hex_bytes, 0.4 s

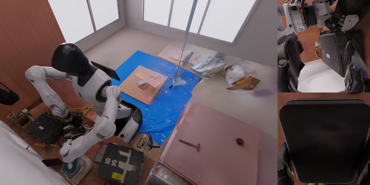R -616 1173 626, 18 98 1, -1 1 -100, 105. L -555 1030 491, -36 35 87, 21 93 -29, 65. Camera 1278, 0 76 65, 100 0 0

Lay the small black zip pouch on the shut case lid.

6DD8AF3E584580A60078C80080080080080080073D
